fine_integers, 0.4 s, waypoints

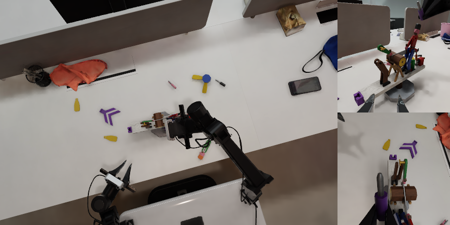R 381 -7 288, 17 72 -67, 98 -9 15, 11. L 287 204 210, 70 -71 -3, -71 -70 1, 24. Camera 277 27 1353, 16 -4 -99, -26 -97 0
38120,-744,28801,-18138,-17662,-9449,1100,28675,20440,20973,17830,-7405,17243,2414

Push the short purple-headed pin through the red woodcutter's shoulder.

45789,-2969,31714,-11280,-21319,-15176,0,28743,20472,20918,17823,-7556,17235,2498
